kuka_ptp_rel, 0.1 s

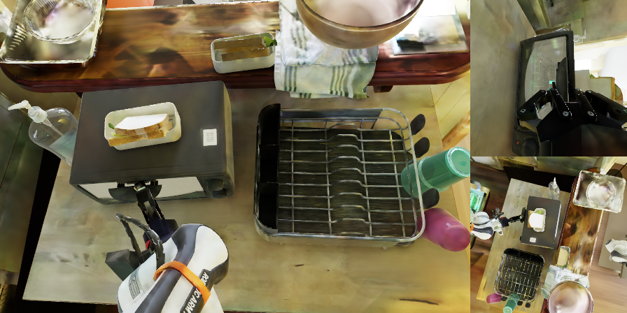R joints 36 -7 -37 -155 133 131 -64, 529 103 167, 78 56 -26, 30 3 95, 29. Camera 305 -191 871, 40 12 -91, 7 -99 -10

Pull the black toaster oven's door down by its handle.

PTP_REL {A1 -0.89, A2 1.74, A3 -0.60, A4 -1.92, A5 0.74, A6 -6.26, A7 -3.22}
GRIP(0.1)
